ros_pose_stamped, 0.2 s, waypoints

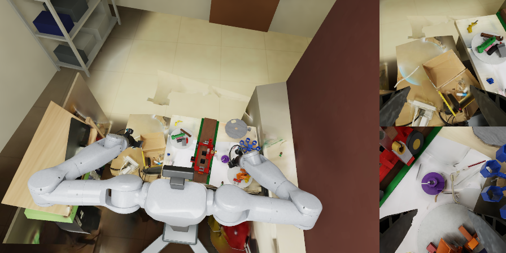R 320 -295 96, 31 16 -94, 46 -89 0, 69. L 353 301 183, 53 -15 -83, -26 -97 0, 83. Camera -155 -47 1355, 48 3 -88, 10 -99 2
right_pose: {position: {x: 0.3197, y: -0.2948, z: 0.0964}, orientation: {x: -0.956, y: -0.234, z: -0.173, w: 0.043}}
right_gripper: {position: 0.0691}
left_pose: {position: {x: 0.3535, y: 0.3006, z: 0.1832}, orientation: {x: 0.949, y: -0.125, z: 0.286, w: 0.039}}
left_gripper: {position: 0.0826}

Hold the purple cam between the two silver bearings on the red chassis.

right_pose: {position: {x: 0.3297, y: -0.2789, z: 0.0835}, orientation: {x: -0.957, y: -0.240, z: -0.156, w: 0.041}}
right_gripper: {position: 0.0675}
